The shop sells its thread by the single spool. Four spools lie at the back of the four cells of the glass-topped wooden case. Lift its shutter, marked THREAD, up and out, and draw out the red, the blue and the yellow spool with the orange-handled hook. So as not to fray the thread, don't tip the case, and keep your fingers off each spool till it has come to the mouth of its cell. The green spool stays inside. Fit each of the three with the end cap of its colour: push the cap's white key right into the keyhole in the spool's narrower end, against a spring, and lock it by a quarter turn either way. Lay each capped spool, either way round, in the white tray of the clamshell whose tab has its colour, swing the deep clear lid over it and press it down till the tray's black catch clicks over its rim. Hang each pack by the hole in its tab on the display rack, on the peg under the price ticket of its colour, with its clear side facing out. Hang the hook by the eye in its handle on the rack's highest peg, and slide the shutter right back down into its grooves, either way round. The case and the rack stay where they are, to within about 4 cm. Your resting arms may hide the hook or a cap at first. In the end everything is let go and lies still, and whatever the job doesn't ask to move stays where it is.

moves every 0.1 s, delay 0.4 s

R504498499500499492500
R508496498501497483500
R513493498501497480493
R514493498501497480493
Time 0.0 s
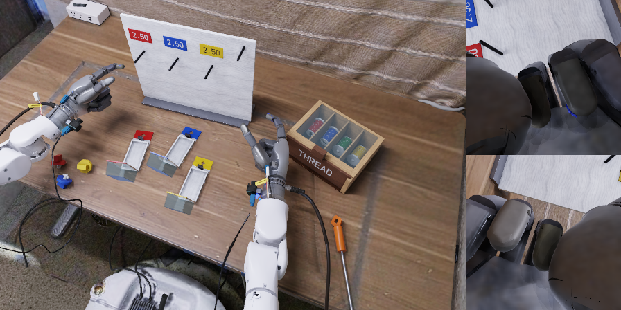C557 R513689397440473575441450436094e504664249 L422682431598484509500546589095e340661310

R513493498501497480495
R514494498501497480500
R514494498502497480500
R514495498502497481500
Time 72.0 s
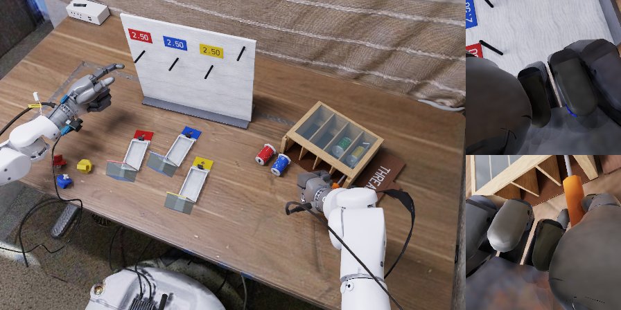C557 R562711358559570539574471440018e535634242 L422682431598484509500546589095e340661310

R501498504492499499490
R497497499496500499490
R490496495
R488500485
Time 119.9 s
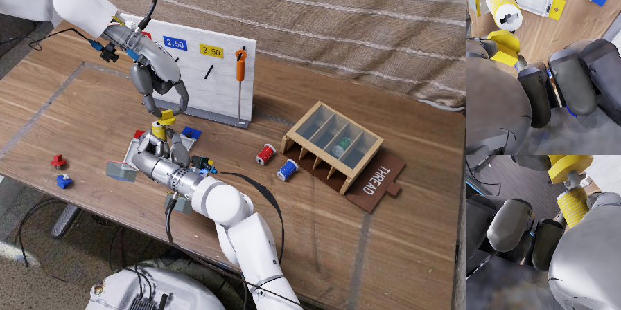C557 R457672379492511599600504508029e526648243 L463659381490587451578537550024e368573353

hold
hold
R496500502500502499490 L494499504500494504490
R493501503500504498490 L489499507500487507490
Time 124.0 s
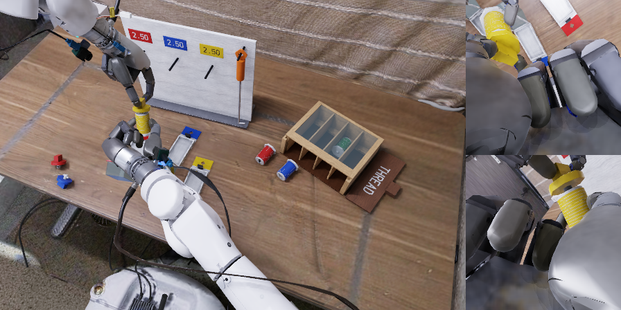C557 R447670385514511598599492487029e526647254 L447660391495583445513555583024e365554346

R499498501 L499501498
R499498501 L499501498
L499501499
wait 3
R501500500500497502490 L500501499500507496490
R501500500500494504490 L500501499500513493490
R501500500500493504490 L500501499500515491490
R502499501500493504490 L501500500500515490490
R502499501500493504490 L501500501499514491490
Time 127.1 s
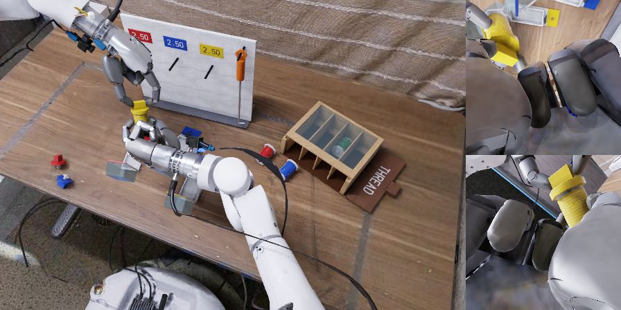C557 R446670385468509594594517530029e525646262 L446660390493587451591526533024e370593356

R503503500 L503498502
R502503500 L502498502
R502503500 L502498502e495500501
R502503500 L502498501e494499501
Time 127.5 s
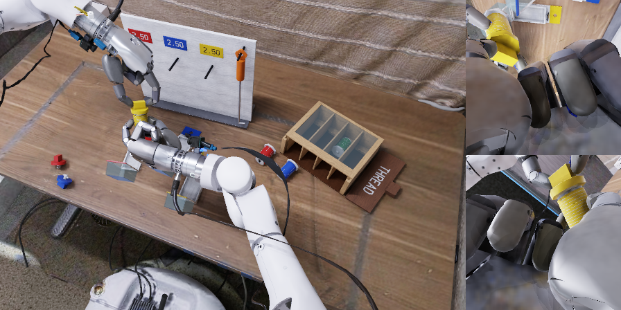C557 R446670385466508594593518532029e524646263 L446661390492587452593524529024e377600355

R502502500 L503495501
R501502499 L501498501
R501502499 L501498501
R501502500 L501498501
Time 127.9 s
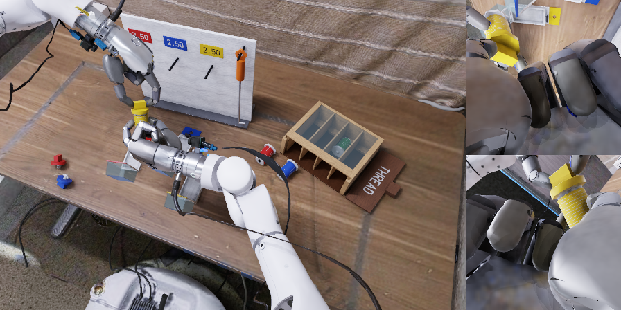C557 R446670385466508594593518532029e525645264 L446661390492587452593524529024e377601355

R500502500 L500499501
R500503499
R500503499
R500503499
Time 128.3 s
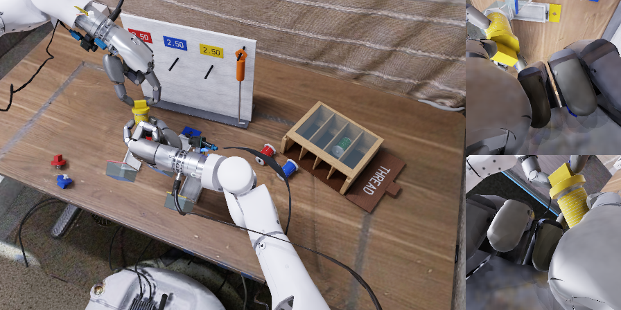C557 R447670385466508594593518532029e525645264 L447660390493587452593523529024e376601355

R500502500
R500502500 L500500501500500500515
R500502499 L500500501500500500515
R500502500 L500500501500500500512
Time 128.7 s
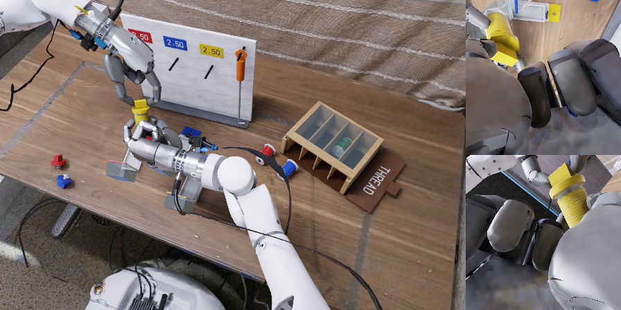C557 R447670385466508594593518532029e525645264 L447660390493587452593523529024e376601355

R499497500
R499495500 L500502499e496498501
R499496500 Le495498501
R499496500 L501498499
R500497501 L500490505
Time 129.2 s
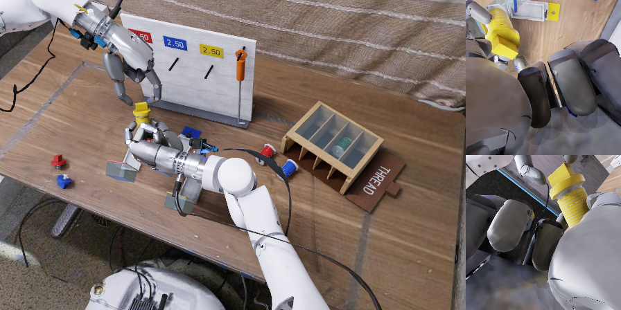C557 R447672385467509594593518531029e525645264 L447660391493587452593523529033e377601355

R500498501 L500481511
L505477513
L504479510501497498500
L502489505
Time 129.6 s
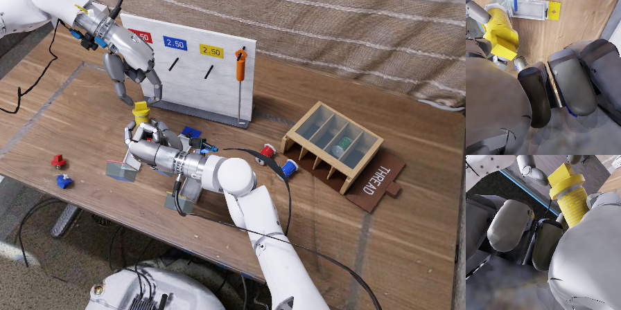C557 R447671385466508594593518532029e525645264 L447659391493587452593523529033e377602355

L499496503
L499499502
L499499501
L499499501
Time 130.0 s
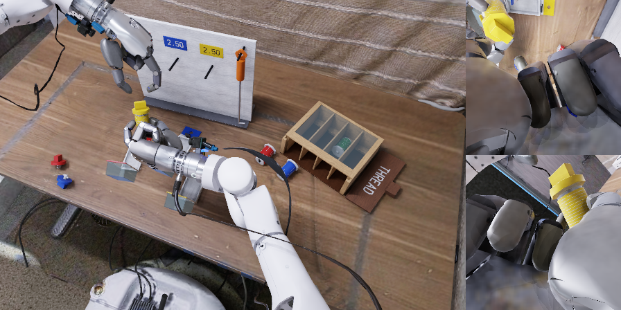C557 R447671385466508594593518532029e525645264 L447652394494588453593523531033e382600354

hold
hold
hold
hold
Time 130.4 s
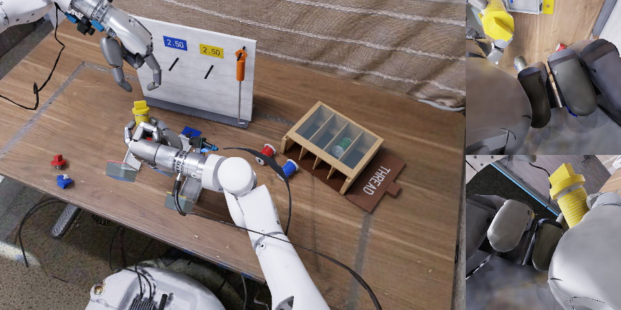C557 R447671385466508594593518532029e525645264 L448652394495588453592522531033e382600354

hold
hold
R513506494495502500490 L490501489501501500496
R526511489490503499490 L480501478502502500500
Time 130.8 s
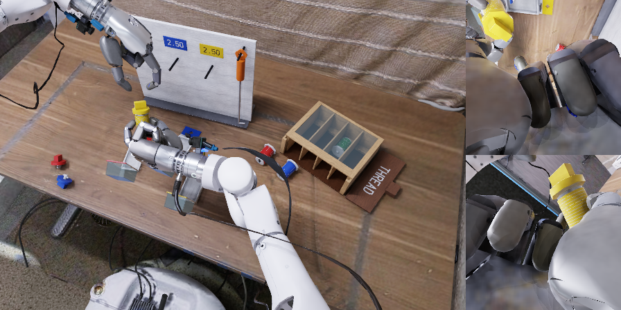C557 R447671385466508594593518532029e525644263 L447652394495588453592523531033e379599354

R533515485489503497490 L467504467503504501500e409473501
R532515485489504497490 L465506461503504501500e423480493
R530515486489504498490 L470502464502504500500
R529515486489503498490 L475499469502504500500
R526515487488503497490e514480490 L475502472503504500500
R523515489488504497490e513480492 L473504474503504500500
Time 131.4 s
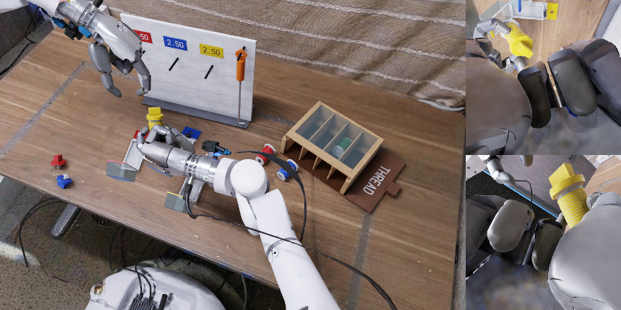C557 R456674381470520593594521525029e530640259 L440652388494590456593521531032e356593355

R522513490489504497490 L473505475503503500500
R520514491489504497490 L472508477503503500500
R517514492488504497490 L472509478503504499500
R515513493488504498490 L472511480503504499500
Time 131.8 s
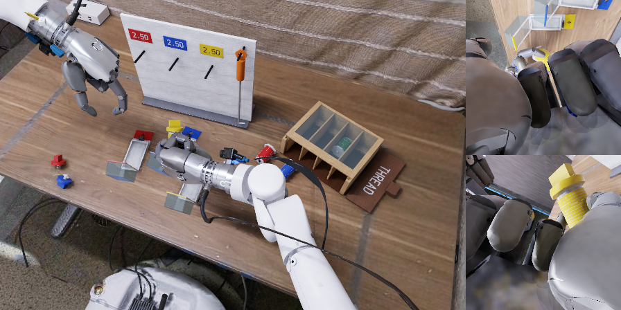C557 R467680377476536590596522517029e535634254 L430653376491591461594520527032e337589350

R513512494489504498490 L471514484504504500500
R512513494489504498490 L470517487504504500500
R510512494489503498490 L471518487504504499500e481512484
R510512495489503498490 L472520491504504499500
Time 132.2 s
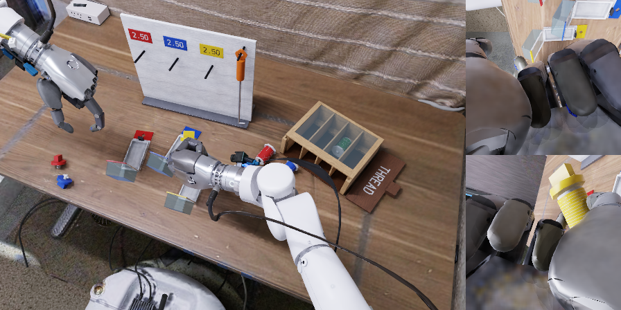C557 R474686373482552583597521508029e538629252 L418657368490593466595519523032e325590343

R509512496488504498490 L472522493504504500500
R508512497488504498490 L472522495504504500500
R505512498489504498490 L473523498503504500500
R504512499489504498490 L474525501503504500500
